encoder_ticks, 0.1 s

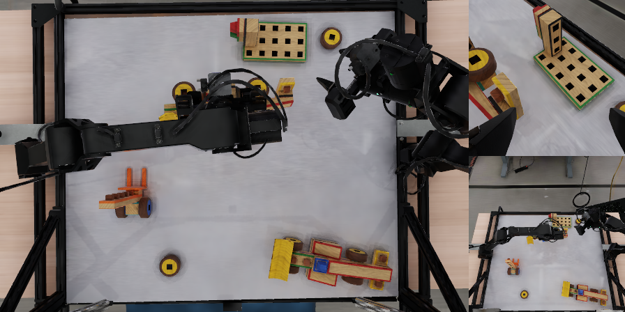R joints -36 59 47 -33 0 6, 180 -211 182, 41 57 -71, 76 -64 -7, 71. L joints 6 134 123 -80 -36 -87, 144 18 122, 58 5 -81, -5 100 2, 63. Camera 0 -11 858, 0 0 -100, -1 -100 0
1642,2721,2582,1672,2053,2114,71,2118,3568,3453,1137,1642,1062,63

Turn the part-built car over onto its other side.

1553,2824,2570,1719,2057,2097,71,2214,3508,3416,1112,1787,1115,22
